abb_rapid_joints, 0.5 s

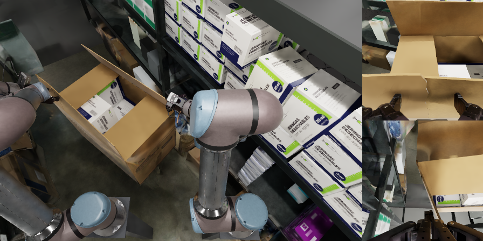R joints 93 -64 135 -213 -57 -22, 536 35 123, 64 58 -50, -67 74 0, 1. L joints 125 -64 101 -141 -128 -112, 548 621 138, 51 -39 -76, -61 -79 0, 88. Camera -114 -37 990, 52 1 -85, 1 -100 0
T_ROB_R: MoveAbsJ [93.3,-63.9,134.9,-213.3,-57.0,-21.9], vmax, fine, tool0;
T_ROB_R: g_MoveTo 0.6;
T_ROB_L: MoveAbsJ [124.8,-64.2,100.7,-140.9,-128.4,-111.6], vmax, fine, tool0;
T_ROB_L: g_MoveTo 87.6;

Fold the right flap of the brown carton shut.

T_ROB_R: MoveAbsJ [93.3,-63.7,135.9,-211.1,-51.2,-27.9], vmax, fine, tool0;
T_ROB_R: g_MoveTo 0.0;
T_ROB_L: MoveAbsJ [121.5,-61.8,100.7,-145.7,-127.5,-115.7], vmax, fine, tool0;
